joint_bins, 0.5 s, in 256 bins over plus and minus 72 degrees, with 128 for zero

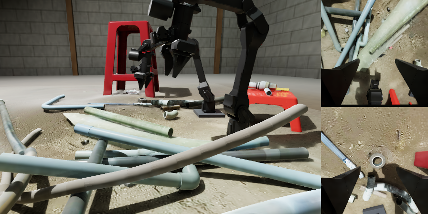R joints -18 107 94 -68 0 0, 365 -311 143, 14 -4 -99, -30 -95 0, 84. L joints 10 80 90 -87 0 -1, 252 239 254, 21 4 -98, 18 -98 0, 85. Camera 310 861 284, -4 -98 -22, -100 4 0

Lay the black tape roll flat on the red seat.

128 132 107 154 128 129 254 128 128 128 128 128 128 254
